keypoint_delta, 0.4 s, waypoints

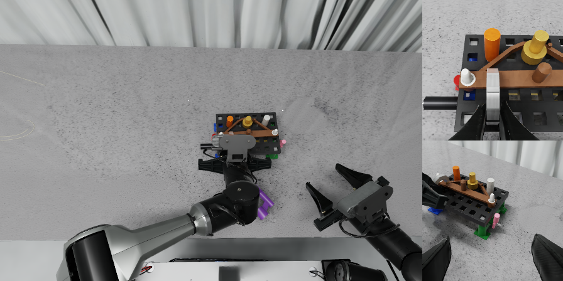R 251 580 142, -44 38 81, 85 -10 51, 70. L 54 659 241, -3 64 77, 100 0 3, 11. Camera 740, 0 93 37, 100 0 0

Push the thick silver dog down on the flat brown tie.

R499499505493507489499512497 L500501500513500500488500499
